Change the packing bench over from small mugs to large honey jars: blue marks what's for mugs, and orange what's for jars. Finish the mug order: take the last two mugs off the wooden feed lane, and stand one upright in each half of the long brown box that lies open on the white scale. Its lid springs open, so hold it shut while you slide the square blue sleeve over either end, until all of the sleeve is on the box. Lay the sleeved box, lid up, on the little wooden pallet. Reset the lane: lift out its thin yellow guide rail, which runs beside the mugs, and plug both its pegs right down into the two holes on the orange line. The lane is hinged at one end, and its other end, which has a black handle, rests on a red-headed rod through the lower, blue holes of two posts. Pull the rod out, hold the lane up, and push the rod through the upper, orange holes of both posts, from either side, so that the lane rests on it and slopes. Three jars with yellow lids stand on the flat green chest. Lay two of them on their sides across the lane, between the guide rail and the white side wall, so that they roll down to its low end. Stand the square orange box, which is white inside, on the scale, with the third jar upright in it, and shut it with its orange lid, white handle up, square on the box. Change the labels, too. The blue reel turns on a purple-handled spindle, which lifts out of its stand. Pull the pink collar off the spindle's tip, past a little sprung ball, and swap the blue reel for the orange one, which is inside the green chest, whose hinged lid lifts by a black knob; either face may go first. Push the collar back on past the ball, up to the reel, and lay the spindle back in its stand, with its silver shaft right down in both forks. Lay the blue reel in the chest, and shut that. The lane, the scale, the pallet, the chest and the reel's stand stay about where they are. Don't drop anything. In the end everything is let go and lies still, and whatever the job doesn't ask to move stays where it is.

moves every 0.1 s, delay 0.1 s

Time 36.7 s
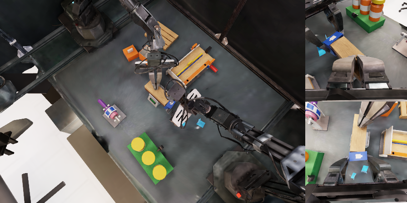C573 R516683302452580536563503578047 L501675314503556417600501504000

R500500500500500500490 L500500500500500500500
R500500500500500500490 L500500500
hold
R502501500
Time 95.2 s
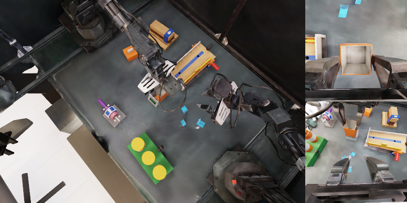C573 R543665301437569535551503586039 L506677313518596481573500568055

L498506502
L499503501
hold
hold
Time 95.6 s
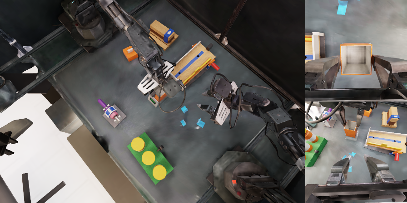C573 R543665301437569535551503586039 L505679314517597482573500568055

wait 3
R500501500500500500523 L500500501500499500515
R500501499500500500523 L500500500500500500515
R500500499500500500512 L501500501499500500513
hold
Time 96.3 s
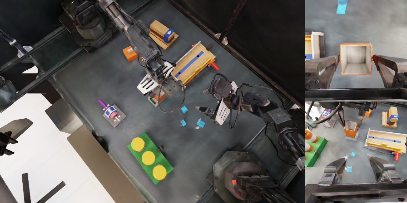C573 R543665301437569535551503586061 L505679314517597482574500568067

hold
L502498500
L501498500
R491498483493500499500 L501479500
R480496466485500497500 L500461500
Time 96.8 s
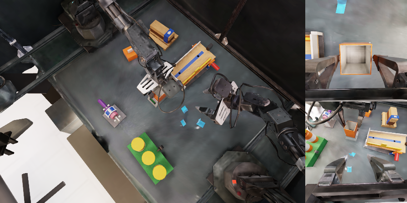C573 R543665301437570535551504586062 L504679314516597483574500568068

R472495454482499495500 L493452513500490501500
R471495452483497492500 L486452526501480502500
R472494454486497490500 L476468544502469504500
R472494455488497488500 L468485557504463505500
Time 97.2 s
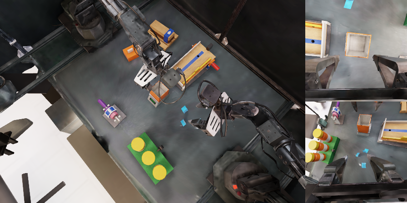C573 R534664285442579518553520582062 L500667320515598487561501579068

R472494456491497487500 L464495563504461504500
R473495456492497486500 L464498566504460503500
R472494457496498486500 L464500566504459501500
R472495457499498487500 L464501566504458500500
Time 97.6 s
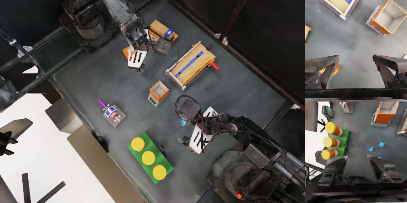C573 R524662268455589505557524579062 L488664341514599498515500599068

R471496458503499488500 L464503564503459498500
R471496459505499489500 L465507564502460496500
R470497459508501491500 L473520550502469496500
R471497459510502493500 L481533538502478497500
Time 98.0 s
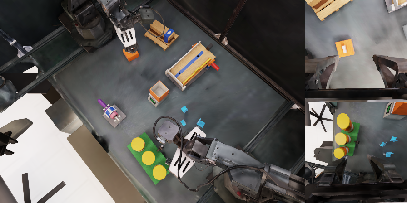C573 R514661252469595506562515577062 L475665363516598507464499593068

R470499460512503497500 L491541521502488499500
R470501462513504500500 L497542512502495500500
R480504477510502502500 L500534506
R489506492506500502500 L500527504
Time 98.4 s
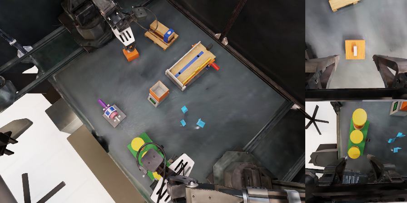C573 R505662237475595519567503574062 L472676369517598509451501587068

R494503503503500501500 L500516504
R497502503 L500510505
R498501503 L499506505
R498500503 L499505505503499501500
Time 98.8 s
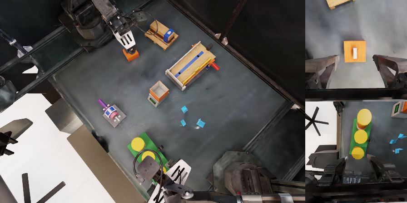C573 R503663236474594521567502574062 L472680369518598509451501587068

R499500503 L499505504
R498500503 L499505504
R499500503 L499503503
R499499502 L499502502
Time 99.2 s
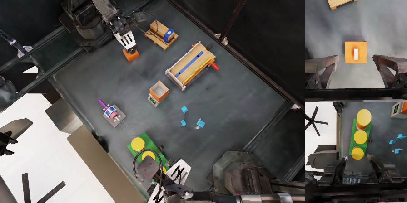C573 R503664236474594522567501574062 L472681370517598510451500587068

R499499500
hold
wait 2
R499508500 L500507500500500500460
R499515501 L500515500500500500460
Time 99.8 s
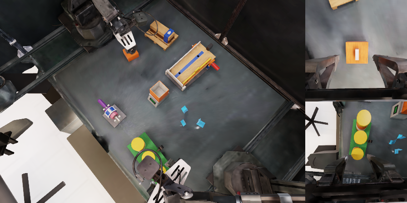C573 R503664236473594522567501574062 L472682371517598511450499587061

R501521501 L501520499500500500470
R503525502 L501521499499500500489
R504518501 L501513499
R504510502 L501505499
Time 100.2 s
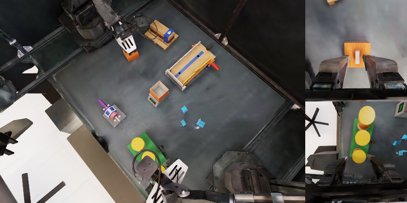C573 R502669236472594522567502575062 L472688371517598511450498587025

R505506502
R504504502
R505504502
R505504501
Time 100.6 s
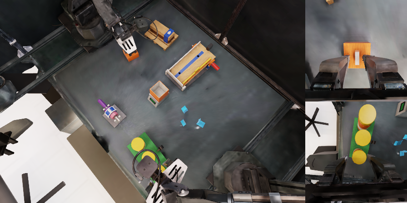C573 R502670236472594522567502575062 L472689371517598511450499587025

R503503501
R502501501
hold
hold
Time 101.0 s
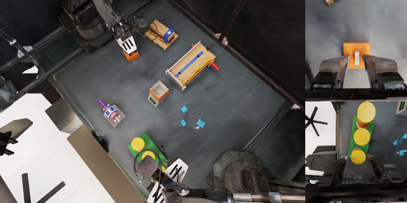C573 R503671236473594522567501574062 L472689371517598511450499587025

hold
R501500500500500500460
R501501500500500500460
R500500500500500500460
R500500499500500500460
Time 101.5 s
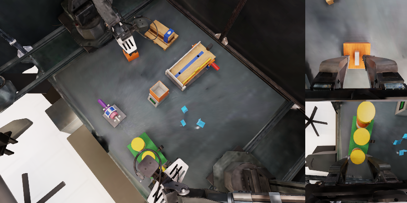C573 R503671237473594522567501574046 L472689371517598511450499587025

R500500499500500500460
R500500500500500500460
R500482499
R500463500
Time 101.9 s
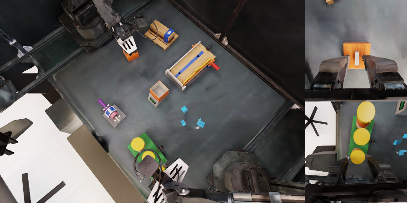C573 R503671237474594522567501574046 L472689371517598511450499587025

R497447500
R494441499499500503490
R494440502499500503490
R496440505
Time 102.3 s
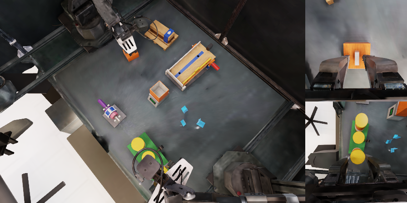C573 R504656237475594522567500575046 L472689371517598511450499587025

R497448525
R496457543
R496472562500502503490
R497484571500502503490
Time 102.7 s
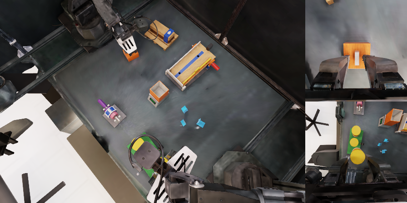C573 R504641246475594522566500575046 L472689371517598511450499587025

R497491573500502503490
R497494574500502503490
R496494573
R495493573500501503490
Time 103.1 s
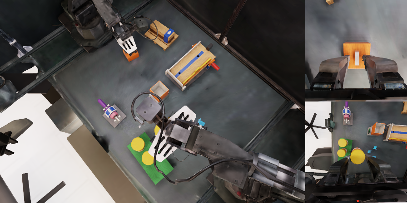C573 R505640272476595522566500575046 L472689371517598511450499587025

R495493574500501503490
R495492574501501503490
R496496572501501503490
R496499569501501503490
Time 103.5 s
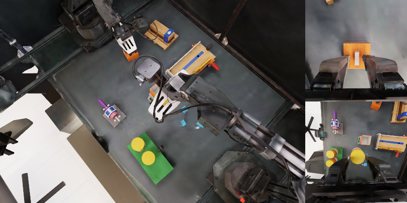C573 R505641298476595521566500575046 L472689371517598511450499587025

R496512551501501503490
R496523535501501503490
R494522518502500503490
R495517507502500503490
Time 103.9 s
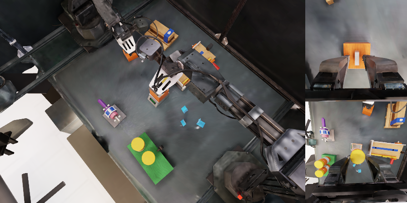C573 R506649314476595521567501574046 L472689371517598511450499587025

R497512502
R498508501
R498502501
R497497501
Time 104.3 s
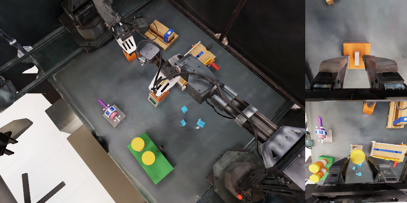C573 R505655315475594522567501574046 L472689371517598511450499587025

R497495501
R497494502
R497494502
R497494501
R498494502
R499495502
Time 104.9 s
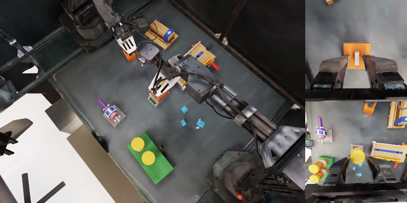C573 R505655315475594521567501574046 L472689371517598511450499587025

R499495501
R500495501
R500495501
R499495501
R499497501
R500498501
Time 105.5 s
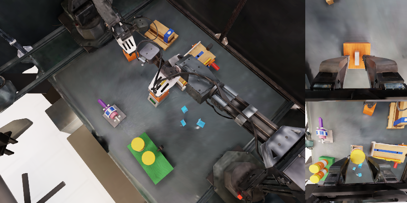C573 R505655315474594522567501574046 L472689371517598511450499587025

R500498501
hold
hold
hold
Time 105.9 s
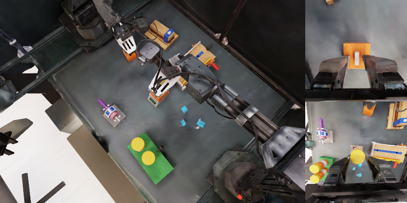C573 R505654315474594522567501574046 L472689371517598511450499587025

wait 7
R500502500
R500504500
R500507499
R500510499
R501513498
R501516497
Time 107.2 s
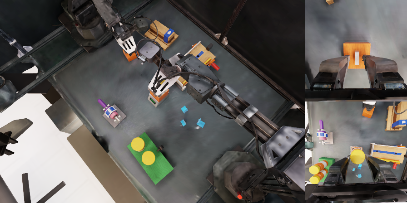C573 R504654316473593524567501574046 L472689371517598511450499587025

R502516496
R502517496
R502518496497500498490
R502518496497499498490
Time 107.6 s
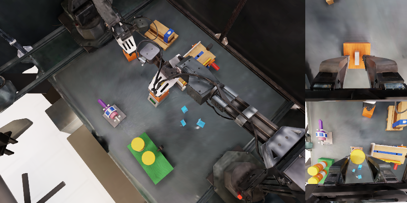C573 R504655316472593524567501574046 L472689371517598511450499587025

R502519496498499498490
R502521497498500498490
R503521496497500498490
R505524494496500497490
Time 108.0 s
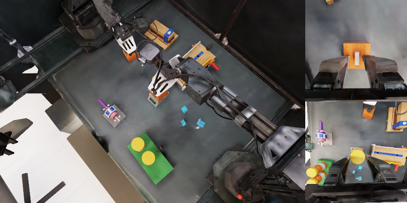C573 R503656317470592526567501574046 L472689371517598511450499587025

R505527493496500496490
R500500500500500500490
R500500500
R501503498
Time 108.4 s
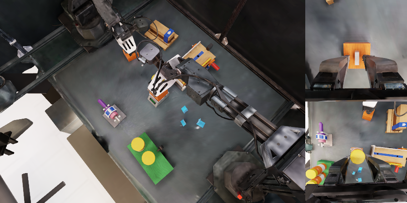C573 R503656318469591527567501574046 L472689371517598511450499587025

R500503499
R500503499
R502498498499500498490
R503493496497500497490
R504488495497500496490
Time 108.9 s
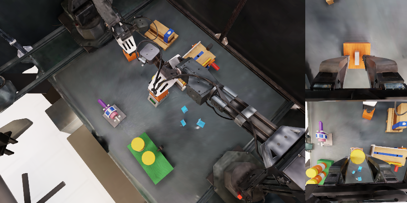C573 R503656317471592525567501574046 L472689371517598511450499587025

R504486494497500496490
R502492495498500498490
R500498497
R498503498
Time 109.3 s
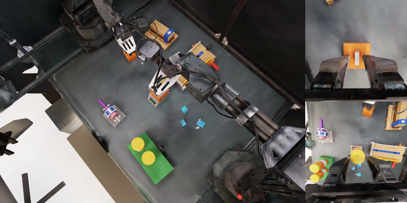C573 R505653316474594523567501574046 L472689371517598511450499587025

R498505497
R499506497
R499509497
R500509496
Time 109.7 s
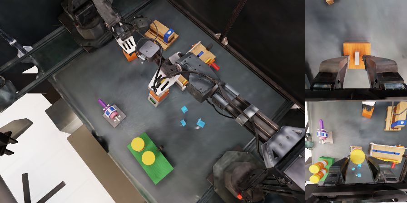C573 R505653316473593524567500574046 L472689371517598511450499587025

R500508495
R500508495
R500506496
R500507495
R500507496
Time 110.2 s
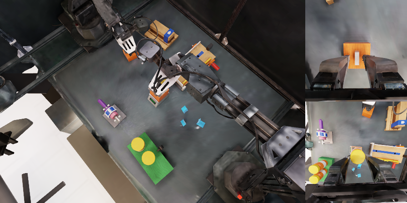C573 R505653316473594523567500574046 L472689371517598511450499587025

R500504498
R499502499
R499502499
R499502498
R499502499
hold
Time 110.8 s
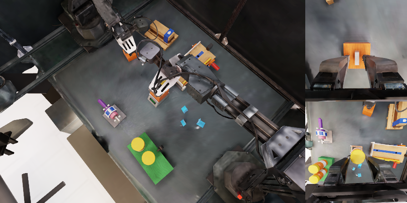C573 R505654316474594523567501574046 L472689371517598511450499587025

hold
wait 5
R500501500
R500503500
R500507499
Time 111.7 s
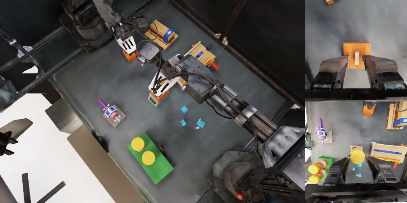C573 R505655316474594523567501574046 L472689371517598511450499587025

R500508500
R500508499
R501509500
R501508500
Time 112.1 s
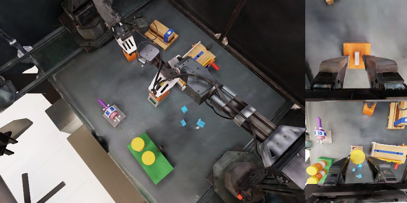C573 R505657316474594523567501574046 L472689371517598511450499587025

R500508499
R501509499
R501508499
R500507500
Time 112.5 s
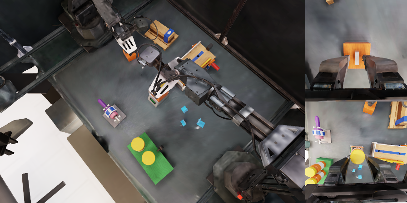C573 R505660316474594523567501574046 L472689371517598511450499587025

R500508499
R501508499
R501508499
R500509499
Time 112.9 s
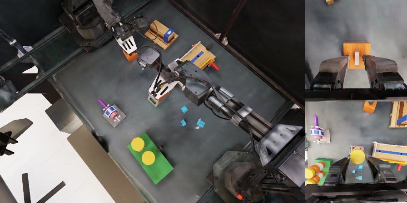C573 R505662316474594523568501574046 L472689371517598511450499587025

R501507500
R500508499
R501509499
R501508499
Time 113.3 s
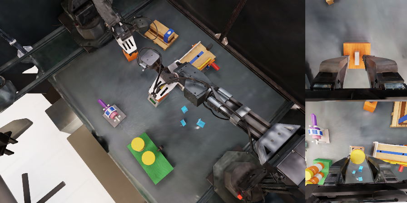C573 R505664316474594523568501574046 L472689371517598511450499587025

R501508499
R501509499
R501508500
R501508500
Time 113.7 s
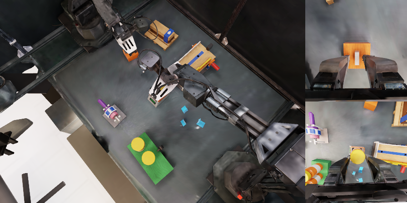C573 R505667316474594523568501574046 L472689371517598511450499587025

R500507499
R501508499
R501505499
R501502499
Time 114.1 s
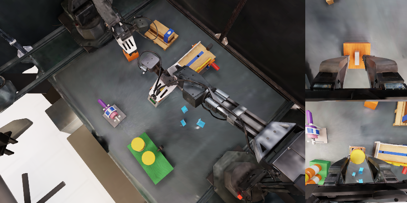C573 R505669316474594523568501574046 L472689371517598511450499587025

hold
hold
R501502499
hold
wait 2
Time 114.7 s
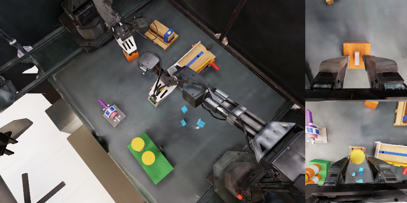C573 R505669316474594523567501574046 L472689371517598511450499587025

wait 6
R500500500
hold
hold
hold
R500501499500500500523 L500501500500500500476
R500500500500500500523 L500500500500500500476
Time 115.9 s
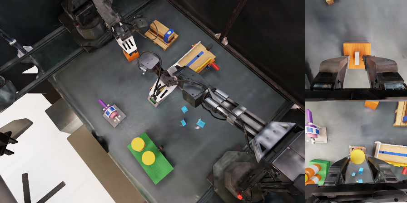C573 R505669316474594523567501574047 L472689371517598511450499587018

R500500499500500500520 L499501501500500500489
R499498500 L500500501500500500494
R499498501 L500500501500500500494
R500498501 L500500500500500500494
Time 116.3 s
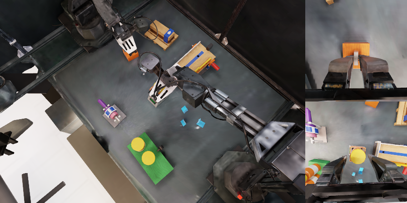C573 R505670315474594522567501574068 L472689371517598511450499587007

R499497501
R499478501
R499461501
R497450487502499512500 L500482500
R497451471504499522500 L499465501
R497468452508501531500 L506449491499505499494
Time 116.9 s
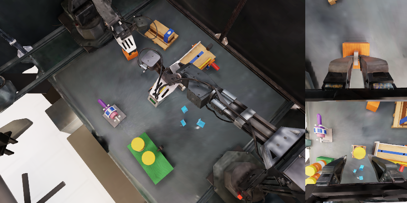C573 R504659311467592522565505576068 L471687371516598512450498587007

R500485440511504536500 L512444482499510498494
R500493434515506533500 L521447467499520498494
R500498431516508528500 L527450454498528497494
R499500428516504524500 L531457446498534497494
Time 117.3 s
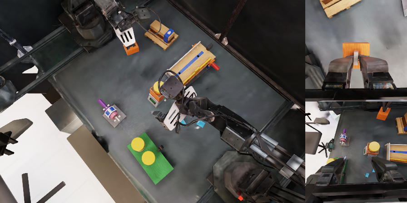C573 R503652290435567536561518577068 L476670365518598509465498594007

R500502429515501522500 L533460442498536497494
R501503430515496518500 L535466440498537498494
R500501428517492515500 L535470437498538498494
R499508431517492507500 L537475436498539497494
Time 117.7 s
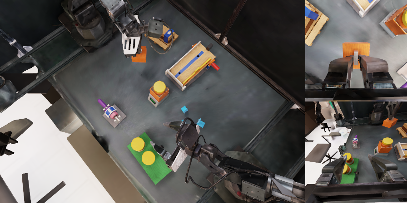C573 R501651265421539547556519580068 L487658347521598499511499599007

R501519441516495500500 L537478434497540497494
R503533463512498497500 L537483433497540497494
R503541480509500497500 L537485433497540497494
R503544496505501497500 L526494452497526497494
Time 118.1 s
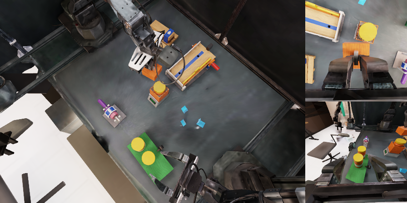C573 R500657244416528545549508587068 L499654325518598488559499581007

R502543499504500497500 L514502471496513498494
R502535500503499498500 L506503485496505498494
R502527499502498498500 L504502490497502498494
R502515499 L502497493497501499494
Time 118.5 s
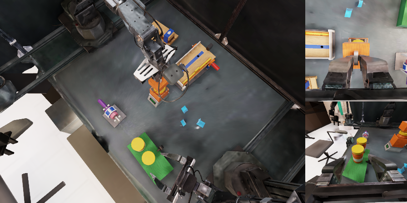C573 R500670244417528548551506586068 L504657317517597484572499569007

R503509500 L500496495
R503506501 L500495496
R503505501 L500495496
R504505502 L500495496
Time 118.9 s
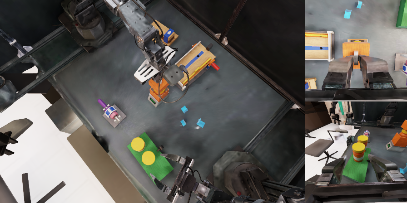C573 R500672243416528547550505587068 L504657316516597483572500569007

R503505502 L500495496
R503503502 L500495496
R502502501 L500495498
L500495498
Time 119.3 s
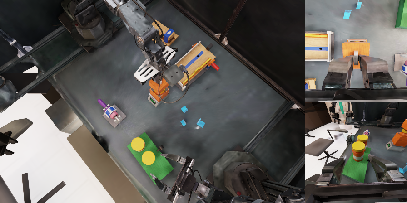C573 R500673243416529547550504587068 L504657316516597483573500569007

L501496499
L501496499
L501496499
L501496499
L501496499
L500497499
